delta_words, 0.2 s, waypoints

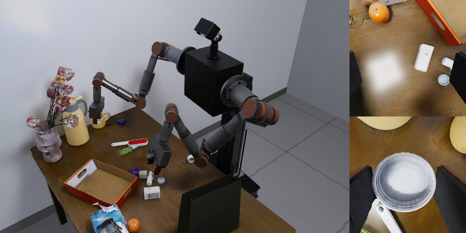R -510 1157 1649, -15 99 3, 19 0 98, 45. L -101 1037 1084, -31 94 -15, -41 1 91, 72. Base. Head 0 50. Camera 1307, 0 56 83, 100 0 0

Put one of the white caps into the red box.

R left 8 down 7 near 29 ccw 7 tipleft 2 close 5 L right 0 B500500500
